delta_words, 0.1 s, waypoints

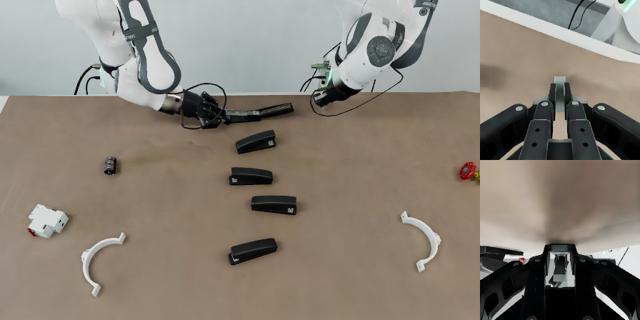R -28 875 784, 84 53 9, -11 0 99, 29. L 279 859 838, -15 90 40, 93 -1 37, 11. Camera 891, 1 81 58, 100 -2 0

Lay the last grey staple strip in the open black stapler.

R away 1 tipaway 0 close 29 L left 70 up 70 near 20 tipnear 3 ccw 18 tipright 1 close 11
